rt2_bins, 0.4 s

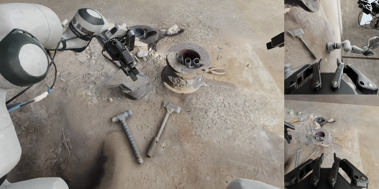R 461 -414 467, 53 18 -83, 27 -96 -4, 42. L 478 51 295, -74 -59 -32, -30 -14 95, 58. Camera -16 -3 845, 59 3 -81, 3 -100 -2

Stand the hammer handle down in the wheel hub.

0 128 128 128 128 128 128 134 113 145 101 107 87 91 89
